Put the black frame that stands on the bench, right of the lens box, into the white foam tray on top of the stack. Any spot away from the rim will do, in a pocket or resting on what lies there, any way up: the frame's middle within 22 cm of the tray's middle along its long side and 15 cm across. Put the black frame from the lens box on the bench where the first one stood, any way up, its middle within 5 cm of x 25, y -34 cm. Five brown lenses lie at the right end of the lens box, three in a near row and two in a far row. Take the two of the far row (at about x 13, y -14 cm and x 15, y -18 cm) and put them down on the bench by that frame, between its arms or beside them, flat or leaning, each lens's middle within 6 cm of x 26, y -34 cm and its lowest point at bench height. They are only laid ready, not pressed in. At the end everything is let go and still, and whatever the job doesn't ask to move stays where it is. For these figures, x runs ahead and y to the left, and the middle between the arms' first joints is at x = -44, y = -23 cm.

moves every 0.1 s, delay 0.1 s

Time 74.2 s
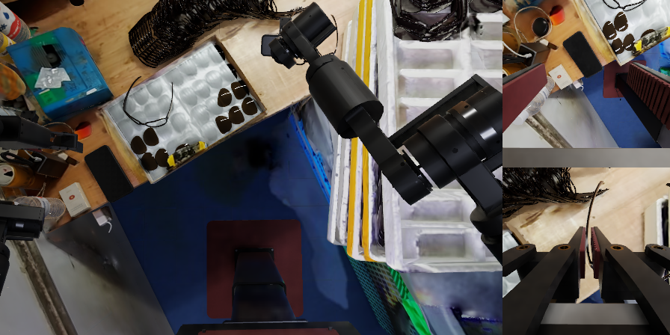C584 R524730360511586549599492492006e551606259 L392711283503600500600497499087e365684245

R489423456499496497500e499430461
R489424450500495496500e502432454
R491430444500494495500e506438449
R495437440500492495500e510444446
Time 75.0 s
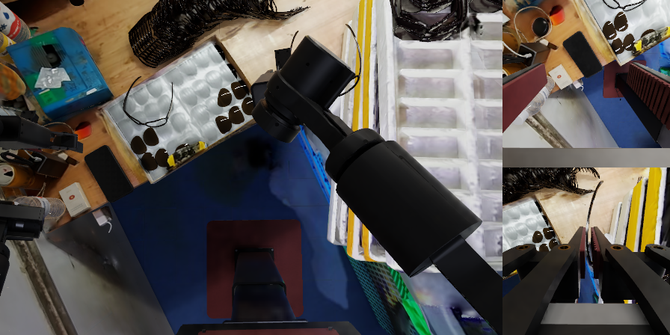C584 R522679317515585550597477509006e556560222 L392711283503600500600497499087e365684245

R507473464502494494500e513482463
R506481474502496496500e510488473
R505490485501497498500e507493484
R502496494e503497493
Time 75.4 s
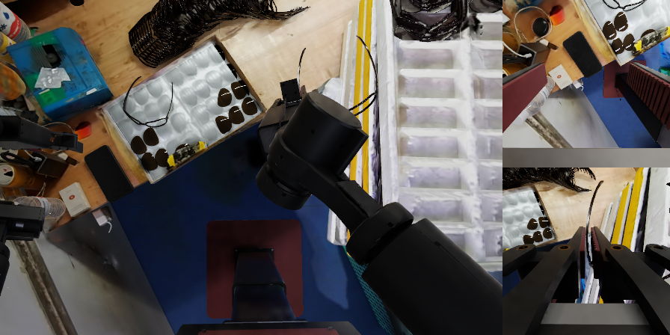C584 R525669303517583554594470516006e560553208 L392711283503600500600497499087e365684245

hold
hold
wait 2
R503500501e501499501
R512498504500502500500e508495507
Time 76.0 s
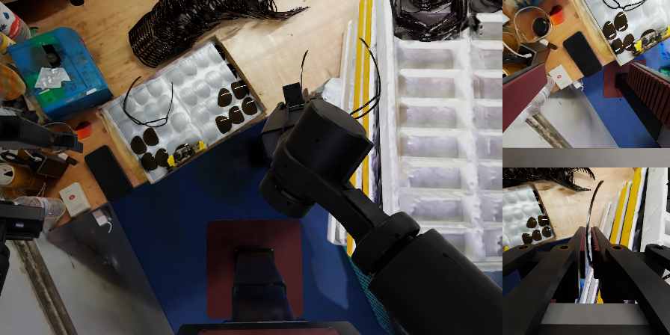C584 R526669302518583554594470516006e562551207 L392711283503600500600497499087e365684245

R525497507499504501500e518489515
R536496509498504501500e529484521
R545497510497505501500e539482527
R550498510497505502500e548482530
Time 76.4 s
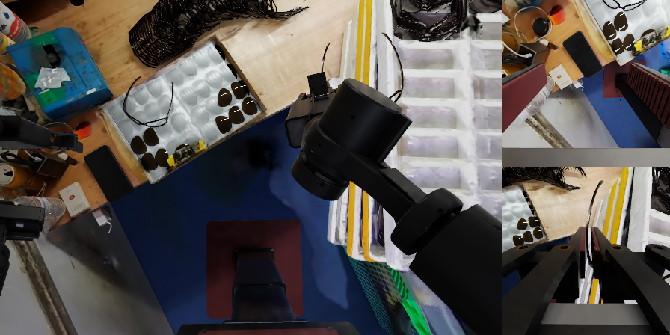C584 R537667305520583552595470512006e571547213 L392711283503600500600497499087e365684245

R552501508497504504500e557483531
R552503505496503505500e565487531
R549505504497502505500e568492530
R545507502498501506500e571498527
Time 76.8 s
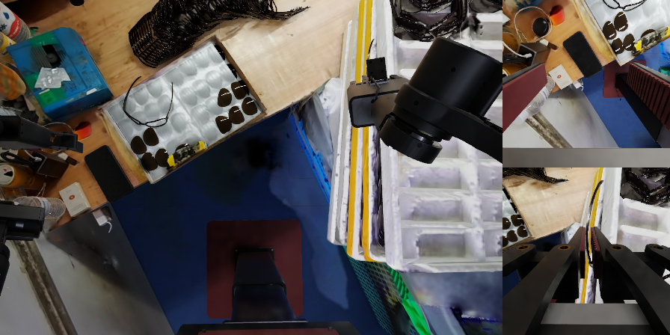C584 R559667309518586547597475507006e594541226 L392711283503600500600497499087e365684245

R538508500498500508500e572503523
R532507500499500509500e572509518
R525507499500500509500e567513514
R518506499501499509500e561516509
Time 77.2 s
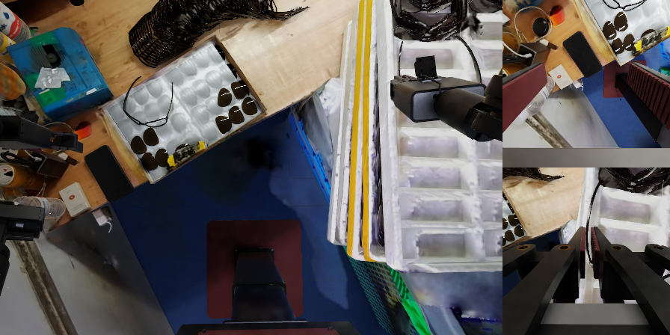C584 R574671309509589546599486507006e622542235 L392711283503600500600497499087e365684245

R513504499502499509500e553516504
R509502499502499508500e543515501
R506501499501499506500e532513500
R503500500501500504500e518508500
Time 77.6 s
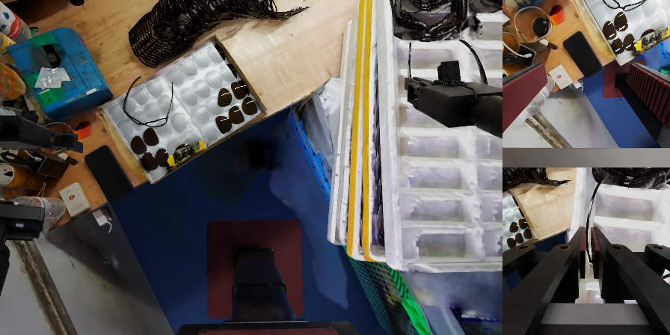C584 R579672309498588548600497509006e641548238 L392711283503600500600497499087e365684245

Re506503500
hold
hold
hold
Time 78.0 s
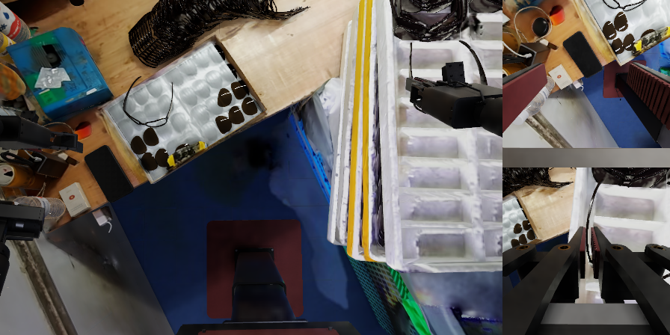C584 R580672309496588548600500509006e645550238 L392711283503600500600497499087e365684245

hold
R500510501e492499505
R500529501e480498513
R501534499e477499516
R501519497e487500509
R501505498
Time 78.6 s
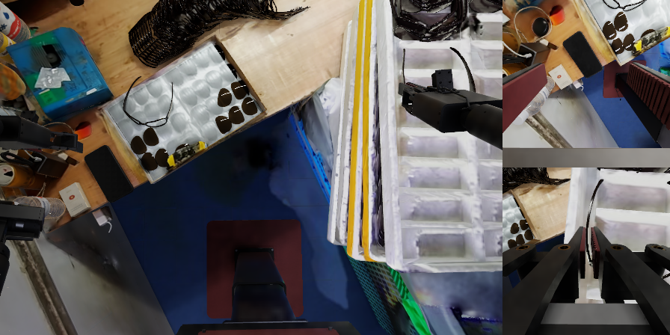C584 R580681309496587548600500508006e640549241 L392711283503600500600497499087e365684245

hold
hold
hold
R500500500500500499523
R500500500500500499523
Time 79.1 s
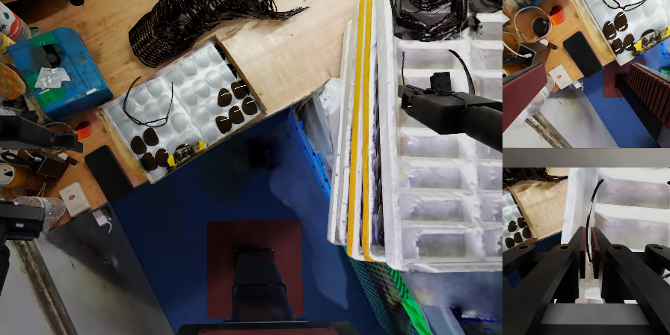C584 R580682309496588548600500508008e639549242 L392711283503600500600497499087e365684245

R500500501500500500518
hold
hold
hold
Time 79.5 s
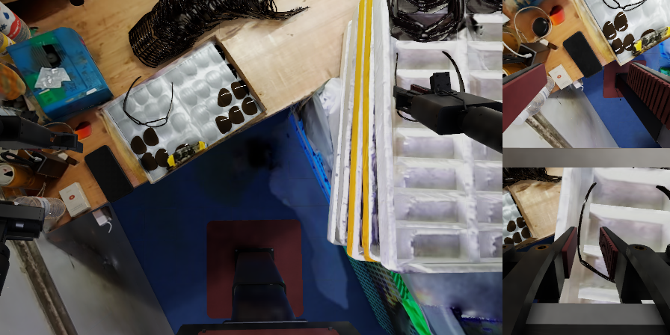C584 R580682309497588548600499508027e639549242 L392711283503600500600497499087e365684245

hold
R500495500
R500489500
R500487500
R500487500
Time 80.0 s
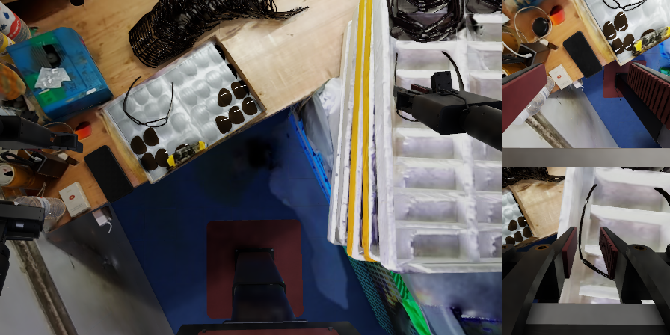C584 R579680308496588548600499509027e640549241 L392711283503600500600497499087e365684245

R500487500
R500486501
R500486501500500500517
R500486501500500501517
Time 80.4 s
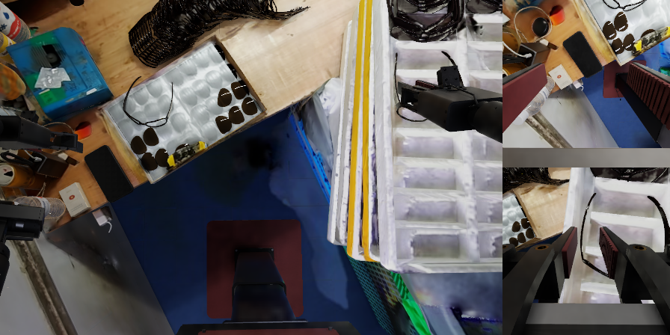C584 R579674308496588548600499509030e644550239 L392711283503600500600497499087e365684245

R500492500500500501512
R500498500e497497496
Re494496497
hold
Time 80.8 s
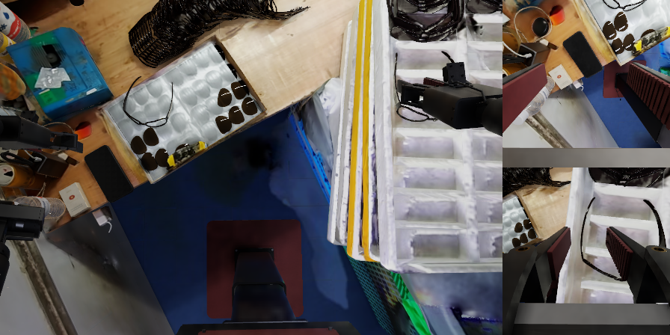C584 R579672308496588548600500509043e646550237 L392711283503600500600497499087e365684245

hold
hold
R499498504500500499500e495499503
R493494513499498496500e487499511
R484491522497496494500e477501522
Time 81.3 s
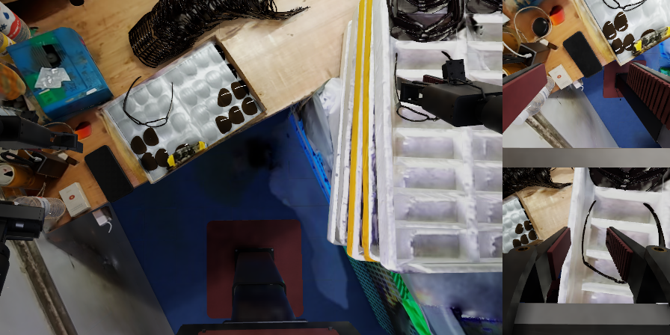C584 R578670310496588548599499510043e644549238 L392711283503600500600497499087e365684245

R472491525494495494500e469504531
R460494522491493495500e464509538
R450498516488491497500e463515541
R443502506486490500500e466520541
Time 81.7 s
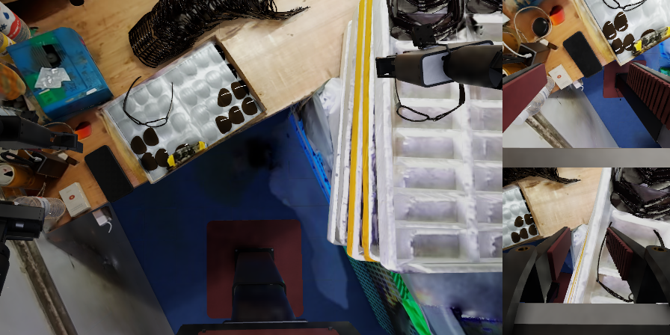C584 R565667319500592539597491522043e632552250 L392711283503600500600497499087e365684245

R445504500486491503500e471522536
R456506496488493504500e478520528
R473504496492496503500e487513517
R489502498497499501500e494506507
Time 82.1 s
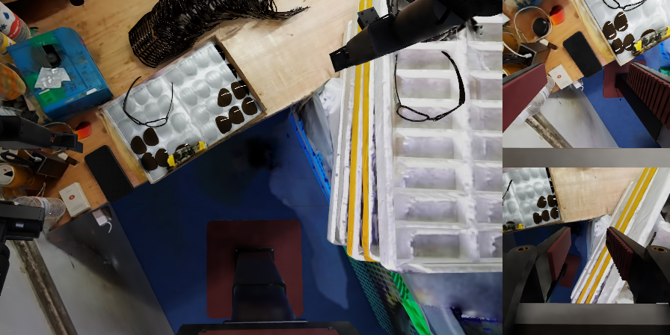C584 R546668319494598521594499535043e621559263 L392711283503600500600497499087e365684245

R497501499
hold
hold
hold
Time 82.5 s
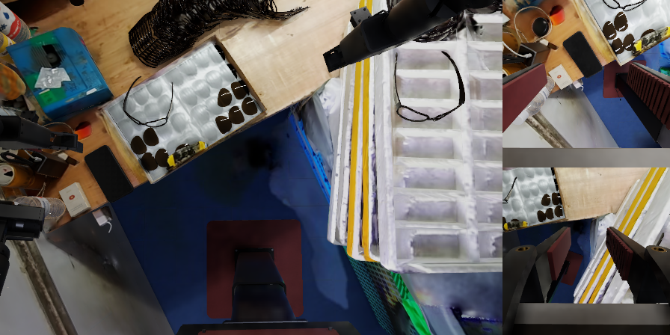C584 R544668319493598520593500536043e619561265 L392711283503600500600497499087e365684245

R498507502499501500500e496502503
R493526509498503500500e483509510
R487552519498506499500e465518518
R483576527498508497500e448530524
R482594534500508497500e436543526
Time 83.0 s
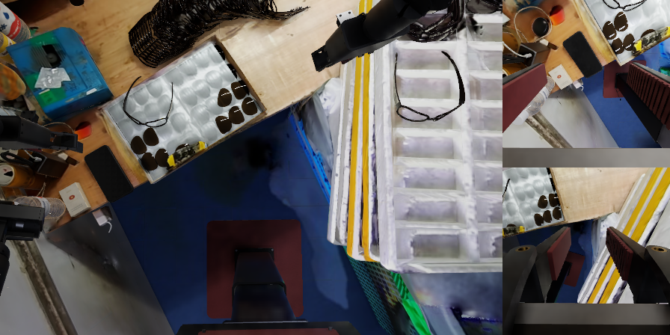C584 R540683324495598518595500530043e609567269 L392711283503600500600497499087e365684245

R480608537503507497500e430556523
R476613537506505497500e426569517
R469612534509502498500e428579507
R457605526512497500500e432583495
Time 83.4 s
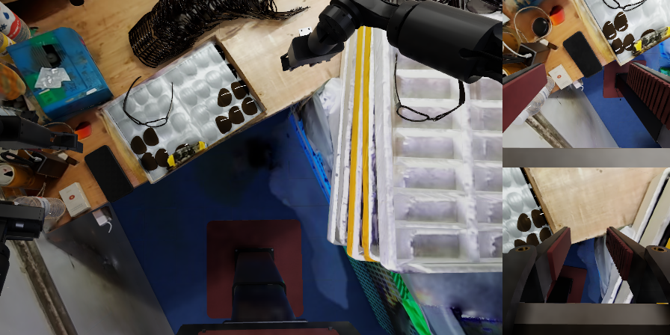C584 R530727340500597524598495520043e582590276 L392711283503600500600497499087e365684245

R439592514513493503500e439582484
R427575501513491507500e450576476
R419558488511489509500e460566471
R419541476508489510500e469554470
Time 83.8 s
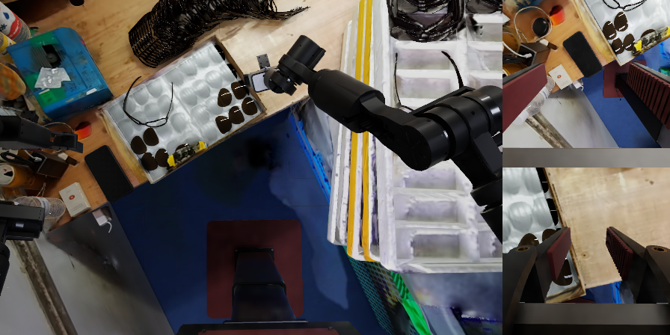C584 R504761346489590542596499528043e559621270 L392711283503600500600497499087e365684245

R433526474506491509500e478538475
R458514480503494505500e488522484
R483506490501497502500e495509493
R497502498
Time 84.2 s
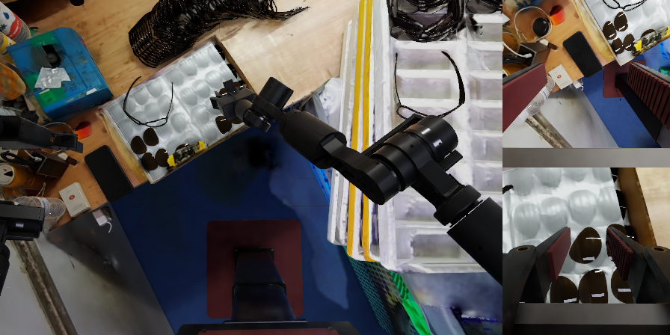C584 R481771337475585546592506539043e550635261 L392711283503600500600497499087e365684245

hold
hold
hold
R500505501500501500483
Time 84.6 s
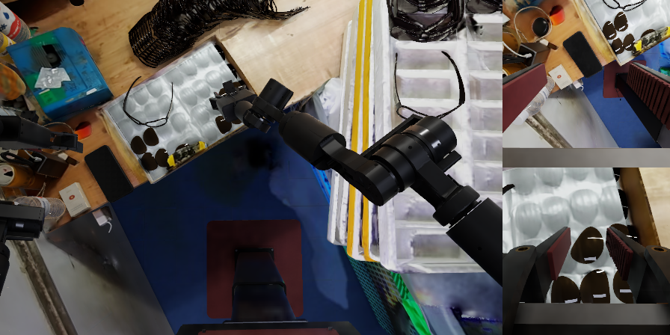C584 R481771337474585546592507539043e550636260 L392711283503600500600497499087e365684245

R499511501500501499483
R499507500500500499489
R499508499
R499510501
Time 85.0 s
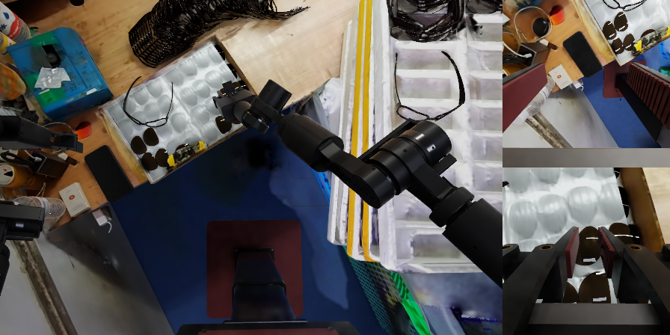C584 R481773338475585547592506538024e551641260 L392711283503600500600497499087e365684245

R500508501
R500508499
R500507500
R499504499500498500500
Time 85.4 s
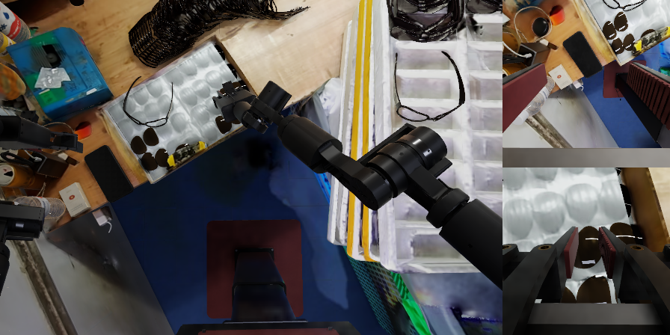C584 R480776339475585547592506539025e552645259 L392711283503600500600497499087e365684245

R499502499500496500500
R498500500500490500500
R498500499500485500500
R498500500499485502500
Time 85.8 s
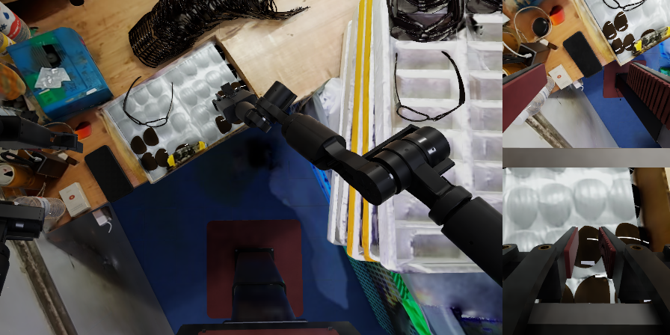C584 R479777337470585544586504551025e554645262 L392711283503600500600497499087e365684245

R498500499499484501500
R499500500499486501500
R498500500499485502500
R498501499498485502500
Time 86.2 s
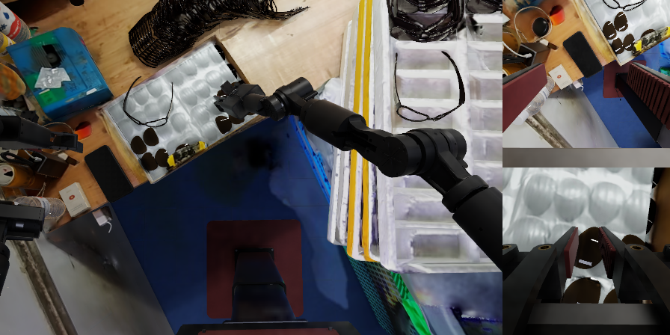C584 R477777337459585534569504572025e563645270 L392711283503600500600497499087e365684245

R498501500498486501500
R499501500499491501500
R499500500498496501500
R500496500
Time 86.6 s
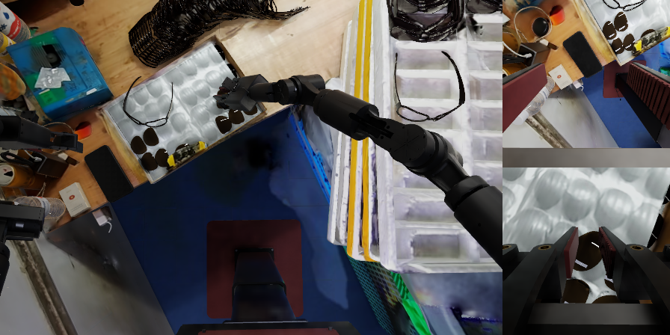C584 R477777337453585525554505584025e570650273 L392711283503600500600497499087e365684245

R499491501
R500493501501508501532
R501495502501516501532
R501496502502516500522e477478491
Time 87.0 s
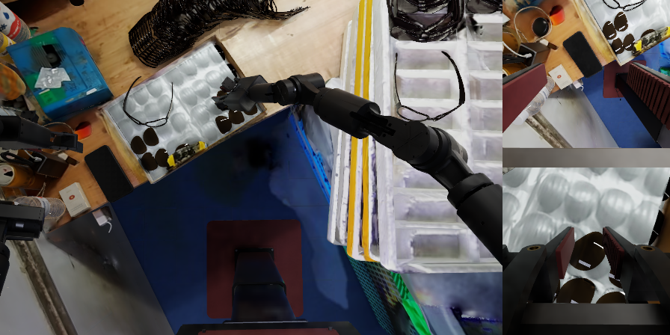C584 R477775337455585528562508578043e569647273 L392711283503600500600497499087e365684245

R500496501502517500500e469480483
R500497501502518500500
R499496501503515499500
R498495501502516499500
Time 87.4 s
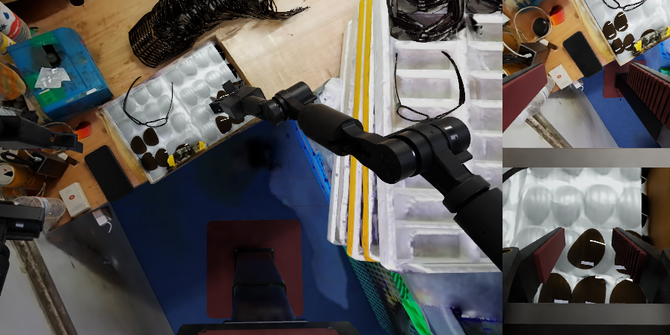C584 R478775337464584540582508557056e558641267 L392711283503600500600497499087e365684245

R499496502503515498500
R498497501503507498500
R497498499
hold
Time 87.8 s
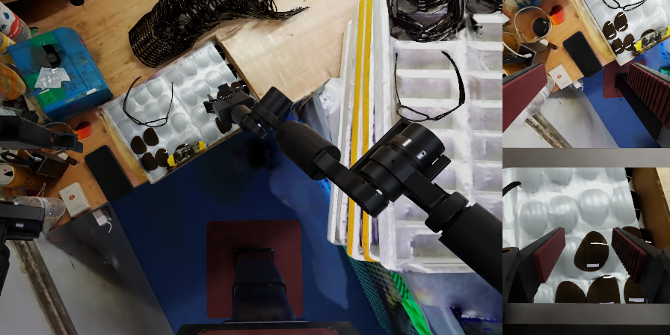C584 R477773337472583548590506542056e548641256 L392711283503600500600497499087e365684245

hold
hold
hold
R502504499499500500470
R504507497499501500470
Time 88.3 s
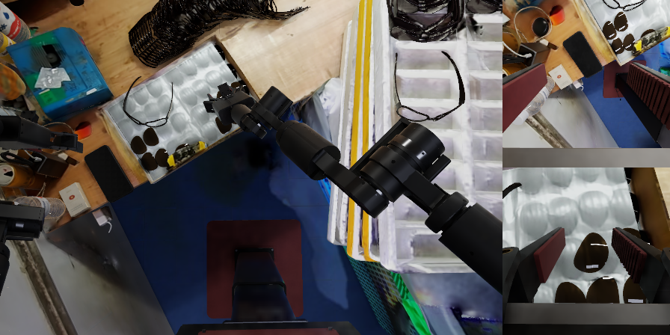C584 R477773337472583548590506543051e548641256 L392711283503600500600497499087e365684245

R503505498499501500480
R503505497
R505507497499501500505
R503505498
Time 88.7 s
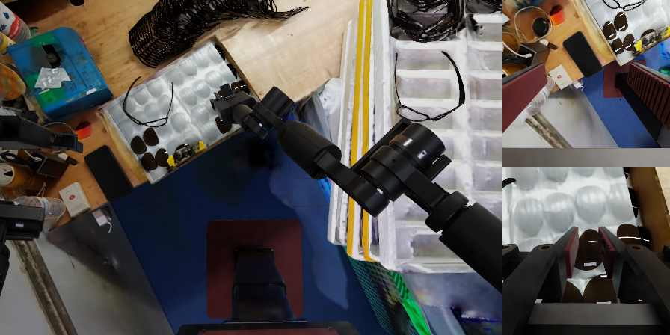C584 R478775337473584547591506542024e549642256 L392711283503600500600497499087e365684245

R502506499
R500507499
R500505499
R500501500500499500500
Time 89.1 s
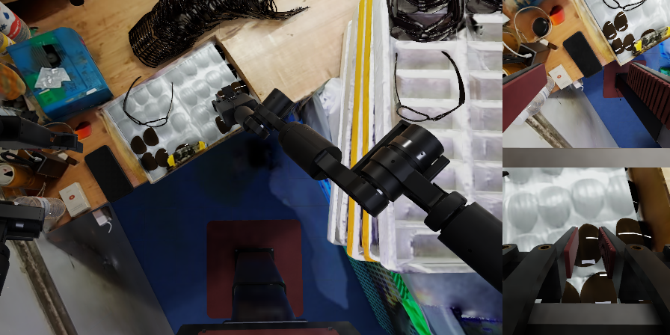C584 R479777337473584547591506541025e550644257 L392711283503600500600497499087e365684245

R500500500500497500500
R499500500500491501500
R499501500499485501500
R498500501498486502500
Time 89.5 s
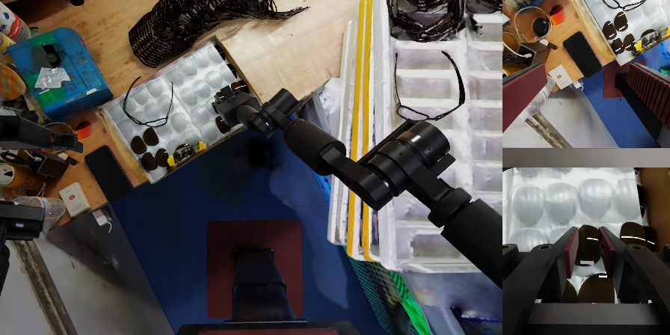C584 R478777336468584544585505553025e553643260 L392711283503600500600497499087e365684245

R498499501498488502500
R500501501498487501500
R500501501499486501500
R500501501499486502500
